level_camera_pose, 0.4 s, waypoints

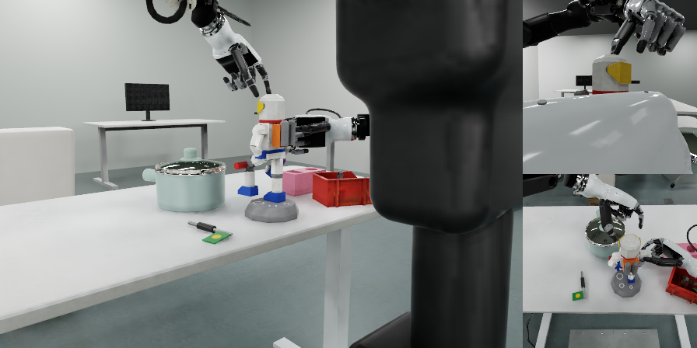R 54 63 917, -65 -34 -68, -73 0 69, 25, tips -67 134 179, -67 174 195, -65 125 142, -84 131 131, -103 137 119. L 2 -14 895, 61 76 -20, 32 -1 95, 74, tips 37 96 194, 37 198 206, 46 124 155, 66 127 146, 87 134 139. Camera 254, 0 18 98, 100 0 0
R513516479435466432427500569025t500500500i500500500m500500500r500500500l500500500 L501496474561576480532499595074t500500500i500500500m500500500r500500500l500500500

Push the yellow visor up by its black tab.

R513516479435466432428500569000i500499500 L497497474586549486512508599063t500501500i501495502
